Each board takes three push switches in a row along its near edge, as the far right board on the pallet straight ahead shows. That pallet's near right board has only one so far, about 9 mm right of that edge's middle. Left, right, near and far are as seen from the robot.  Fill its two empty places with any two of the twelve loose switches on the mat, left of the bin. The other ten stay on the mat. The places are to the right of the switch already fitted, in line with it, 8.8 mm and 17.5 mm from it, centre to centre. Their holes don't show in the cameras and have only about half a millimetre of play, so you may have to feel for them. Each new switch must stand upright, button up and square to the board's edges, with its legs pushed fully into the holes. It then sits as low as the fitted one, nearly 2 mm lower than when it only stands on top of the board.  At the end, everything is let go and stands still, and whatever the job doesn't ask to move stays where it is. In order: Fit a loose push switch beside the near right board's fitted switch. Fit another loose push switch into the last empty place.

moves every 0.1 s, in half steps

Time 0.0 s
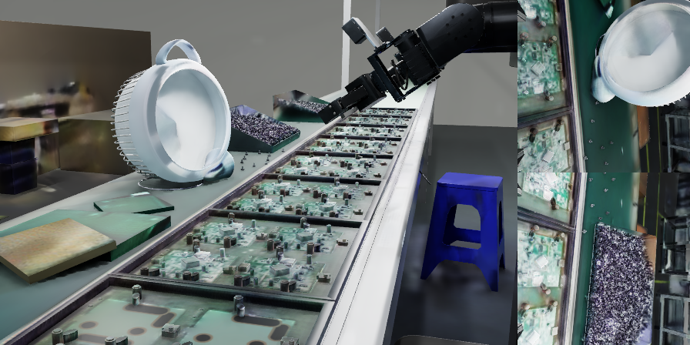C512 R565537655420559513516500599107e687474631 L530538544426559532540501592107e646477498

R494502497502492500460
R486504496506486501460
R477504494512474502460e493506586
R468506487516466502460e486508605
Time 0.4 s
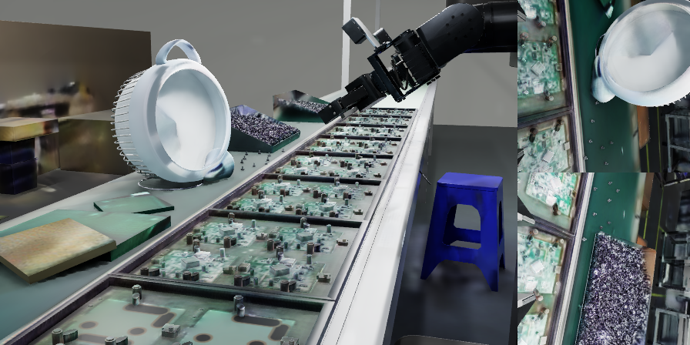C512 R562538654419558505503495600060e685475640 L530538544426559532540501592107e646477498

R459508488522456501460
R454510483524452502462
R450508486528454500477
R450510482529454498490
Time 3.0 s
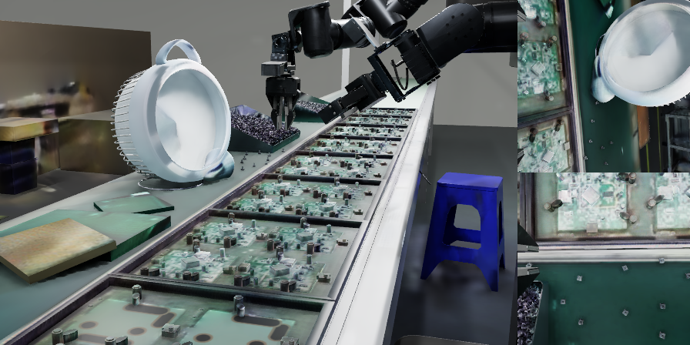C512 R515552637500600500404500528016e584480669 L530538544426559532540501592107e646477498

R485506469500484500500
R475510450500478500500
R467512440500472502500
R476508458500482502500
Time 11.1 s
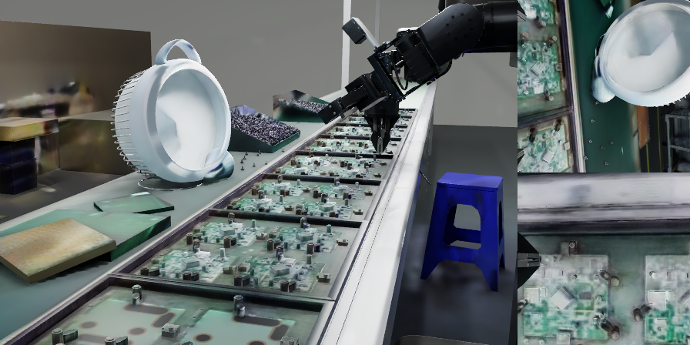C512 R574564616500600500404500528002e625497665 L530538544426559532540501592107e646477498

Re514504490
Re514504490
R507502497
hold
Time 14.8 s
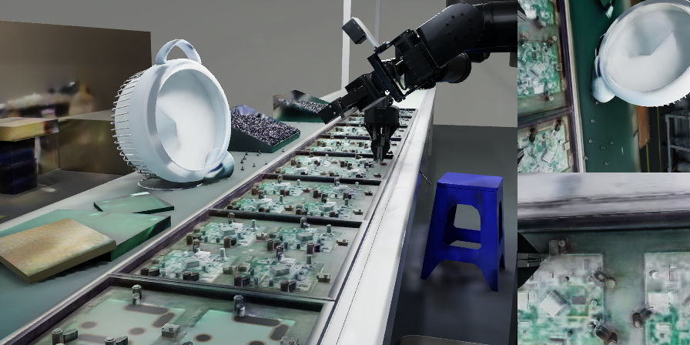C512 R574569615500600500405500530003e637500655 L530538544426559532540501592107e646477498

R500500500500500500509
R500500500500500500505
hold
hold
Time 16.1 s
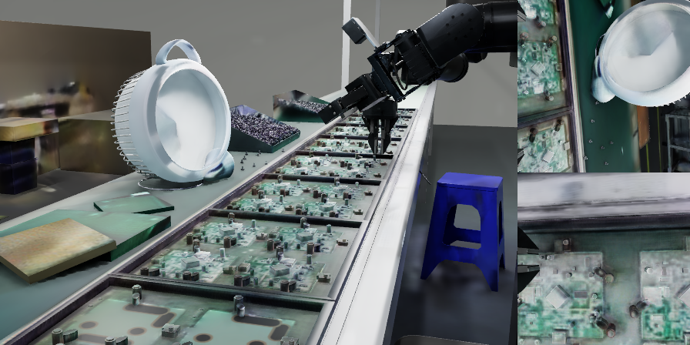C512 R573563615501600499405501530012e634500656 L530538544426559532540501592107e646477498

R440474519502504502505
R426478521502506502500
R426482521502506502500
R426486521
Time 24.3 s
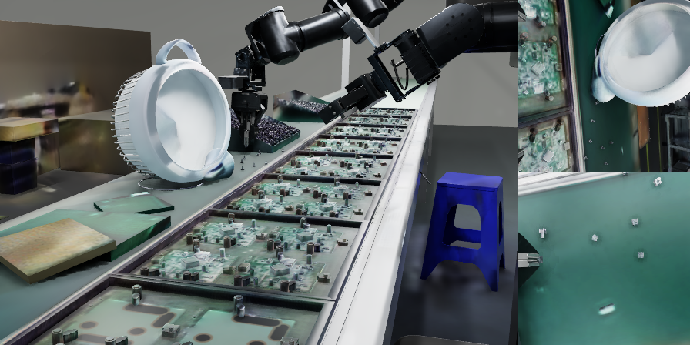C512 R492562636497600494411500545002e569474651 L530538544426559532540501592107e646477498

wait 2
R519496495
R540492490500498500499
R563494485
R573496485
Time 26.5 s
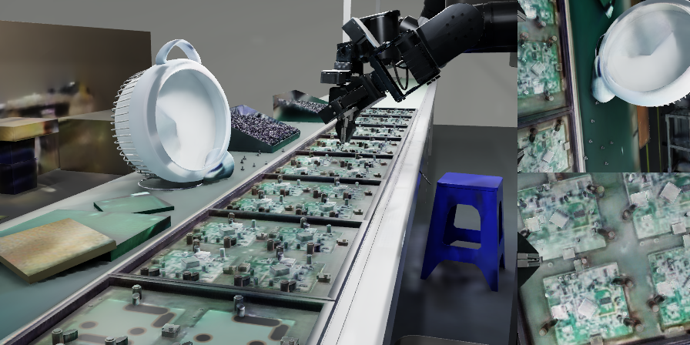C512 R555558622496600495413499549002e611494668 L530538544426559532540501592107e646477498

R576512481498488498499
R567510484500486498499
R557510486500486498499e557510495
R540508492500490500499e558512489
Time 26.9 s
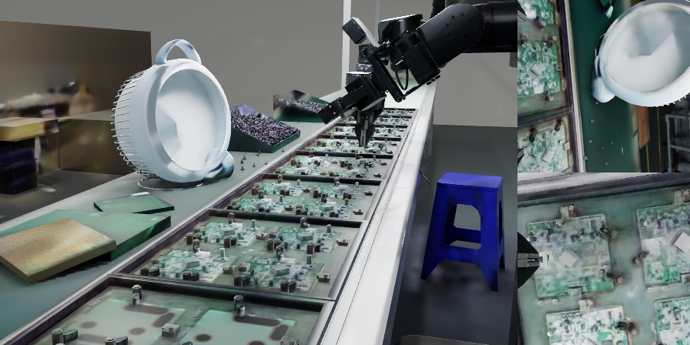C512 R566560619496600495408499540002e620495669 L530538544426559532540501592107e646477498

R544514491499494496499
R531510493498492498499
R523508495500492500499
R521508495500494498499e540506488
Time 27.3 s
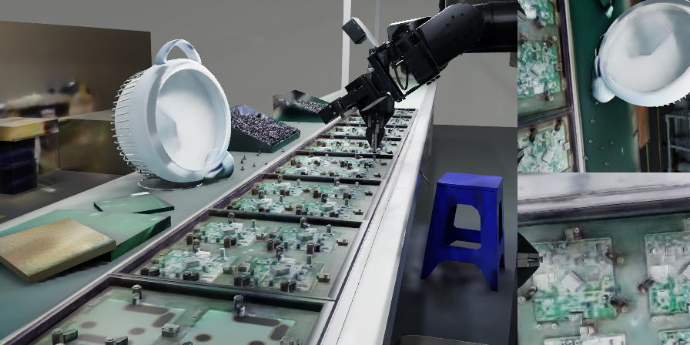C512 R572561618497600494406499535002e626496669 L530538544426559532540501592107e646477498

R517506495500494500499e543508482
R521508495498498498499
R515508496498496498499
R508510499500494500499
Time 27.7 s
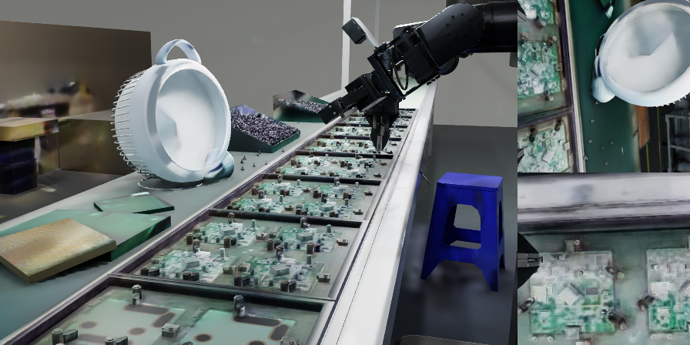C512 R574563617498600494405500532002e632497667 L530538544426559532540501592107e646477498

R506510501e528502488
R504506501e524504488
R507504497
R503502496
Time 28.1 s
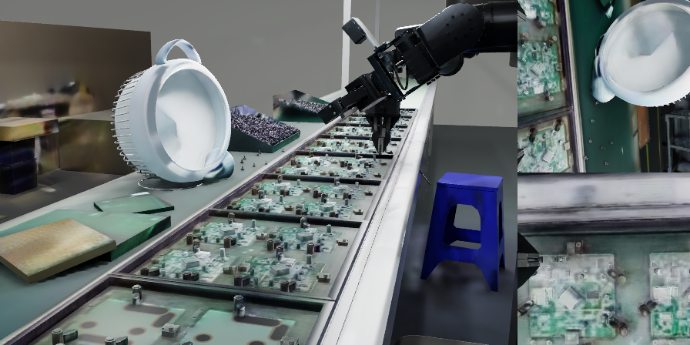C512 R575564617498600494405500531002e635497665 L530538544426559532540501592107e646477498

hold
hold
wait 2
R498506500e509502491
R496520499e528506476
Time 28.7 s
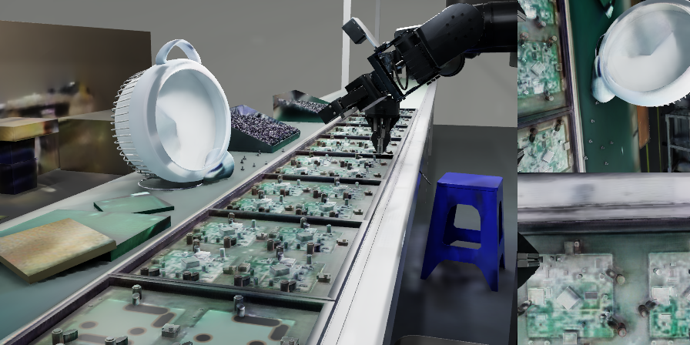C512 R574565617498600494405500530002e636497664 L530538544426559532540501592107e646477498

R500524500e533506471
R506514499e521504483
R506504499
hold
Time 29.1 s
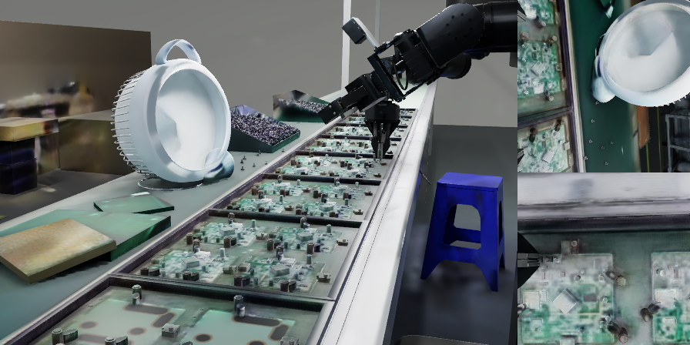C512 R575567617498600494405500531002e639498661 L530538544426559532540501592107e646477498

hold
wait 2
R498502500
hold
R500504500
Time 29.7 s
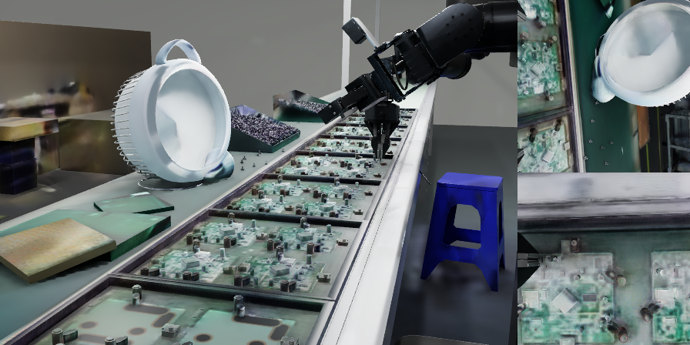C512 R575567617498600494405500531002e639498661 L530538544426559532540501592107e646477498

R500504500
hold
R500504500
R500504500
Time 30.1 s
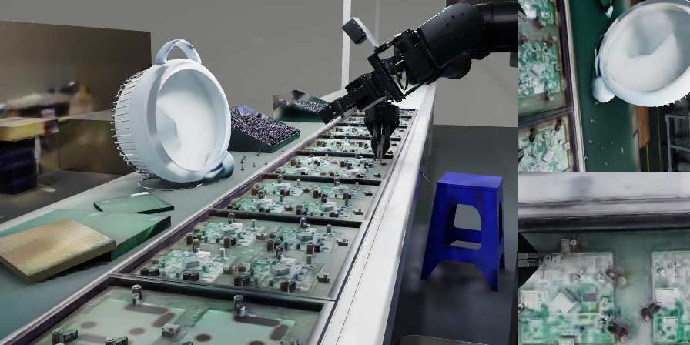C512 R575568617498600494405500531002e639498661 L530538544426559532540501592107e646477498

R502504500
hold
R500504500
R500504500
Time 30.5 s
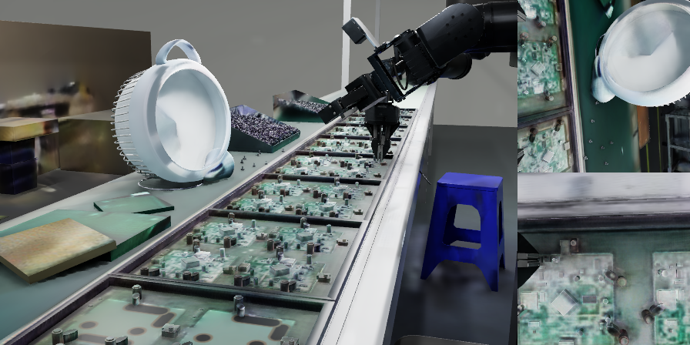C512 R575568617498600494405500531002e640498661 L530538544426559532540501592107e646477498

hold
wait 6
R500502500500500500514
R500502500500500500509
R500500500500500500505
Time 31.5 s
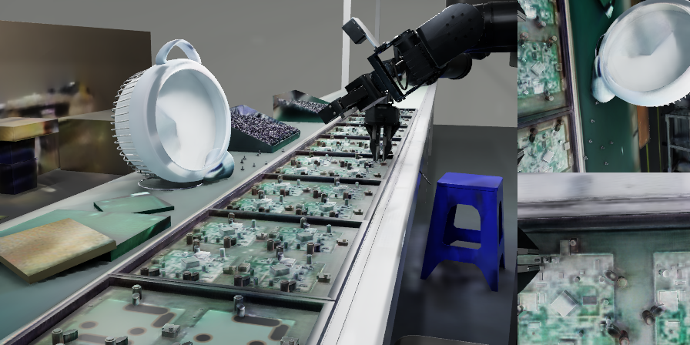C512 R575569617498600494405500531010e640498660 L530538544426559532540501592107e646477498

hold
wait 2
R500498500
R500494500
R500492500
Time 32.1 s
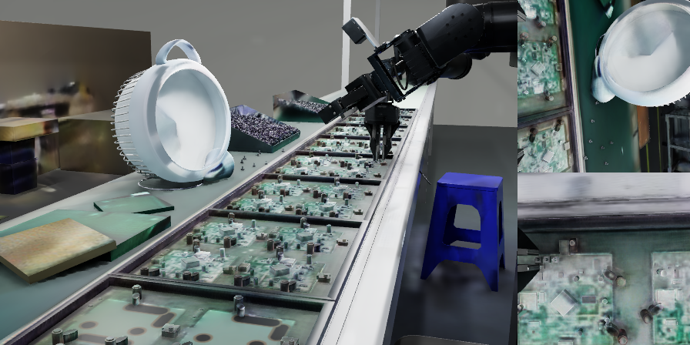C512 R575568617498600494405500531009e640498661 L530538544426559532540501592107e646477498

R500492502
R498488502
R495482503
R496472516500498500506
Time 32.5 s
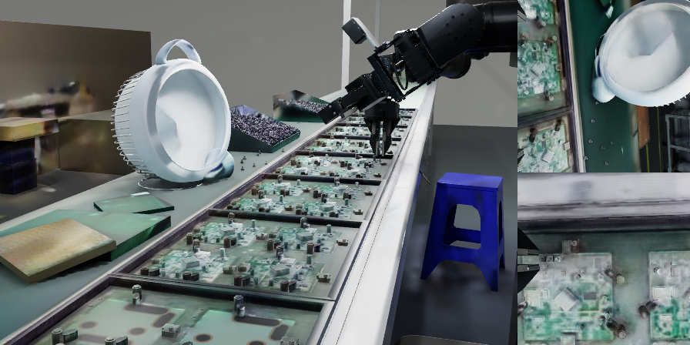C512 R575565617498600493405501531010e639498662 L530538544426559532540501592107e646477498

R496462526500498500506
R495468546502500500505
R494480554
R496486552
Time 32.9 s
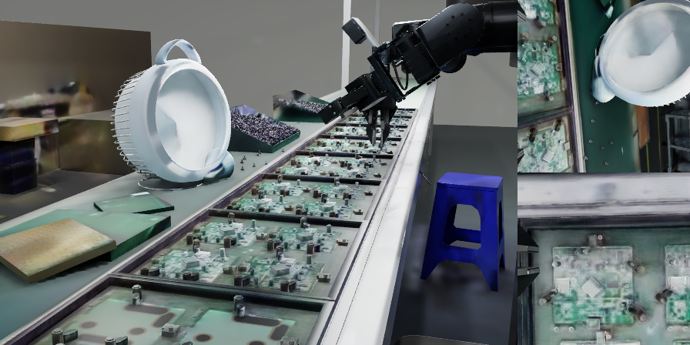C512 R574560625499600493405501530015e639495668 L530538544426559532540501592107e646477498

R496488542
R500494524
R501498520
R501500520
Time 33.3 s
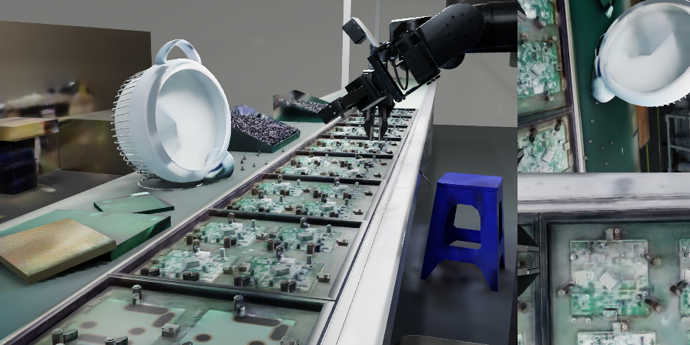C512 R574558630499600494405501530015e640493672 L530538544426559532540501592107e646477498

R498498524
R499498520
R502498516
R502500514
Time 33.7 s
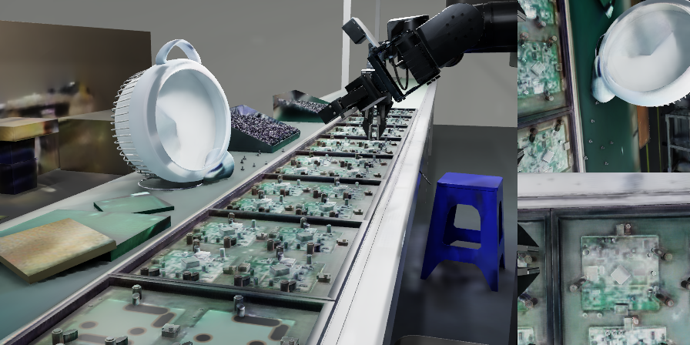C512 R574558634499600494405500530015e641491675 L530538544426559532540501592107e646477498

R500500514e499490518
R500498514e497488518
R498498512
R499500506
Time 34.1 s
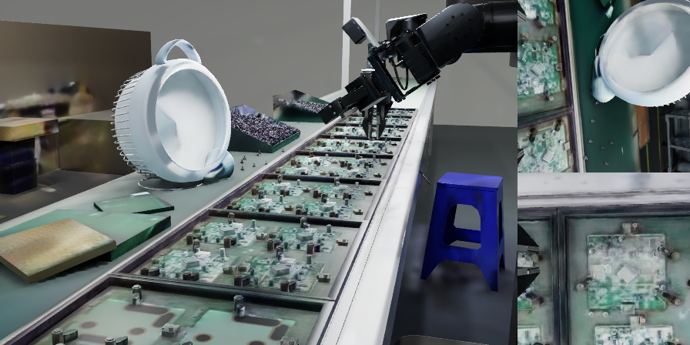C512 R574558635499600494405501530015e641490677 L530538544426559532540501592107e646477498

hold
hold
hold
hold
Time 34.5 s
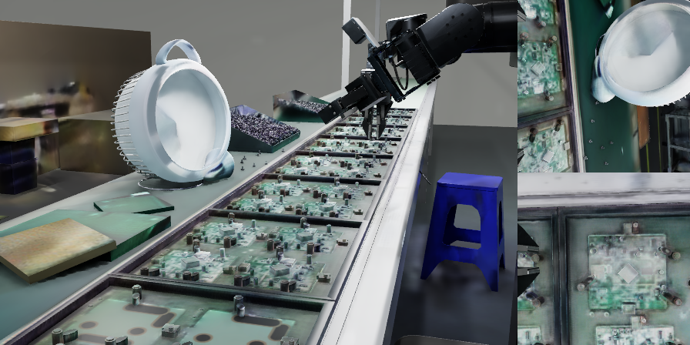C512 R574558636499600494405501530015e641490677 L530538544426559532540501592107e646477498

hold
hold
hold
hold
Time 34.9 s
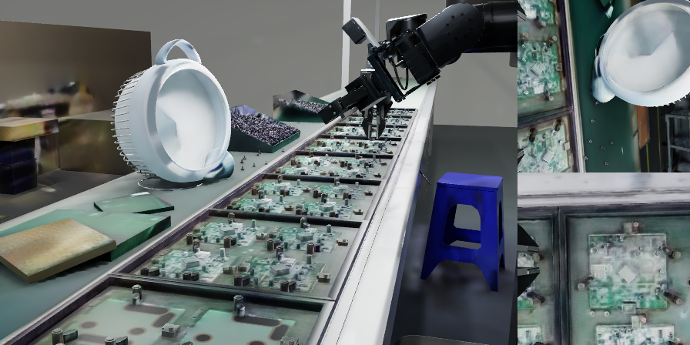C512 R574558636499600494405501530015e641490677 L530538544426559532540501592107e646477498

hold
hold
hold
hold
